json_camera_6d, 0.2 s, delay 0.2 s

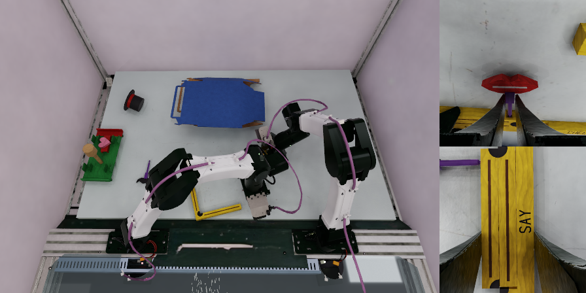R 166 40 1030, -75 46 48, -21 -84 50, 55. L 108 134 970, 7 50 87, -97 24 -6, 10. Camera 941, -3 -49 -87
{"right": {"position": [0.166, 0.040, 1.030], "rotation": [-0.632, -0.273, -0.725, -0.206, -0.843, 0.497], "gripper": 0.055}, "left": {"position": [0.108, 0.134, 0.970], "rotation": [0.234, 0.835, -0.497, -0.970, 0.237, -0.058], "gripper": 0.010}}

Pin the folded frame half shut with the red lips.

{"right": {"position": [0.167, 0.040, 1.030], "rotation": [-0.633, -0.272, -0.724, -0.206, -0.843, 0.497], "gripper": 0.014}, "left": {"position": [0.106, 0.128, 0.974], "rotation": [0.213, 0.849, -0.484, -0.975, 0.218, -0.046], "gripper": 0.000}}
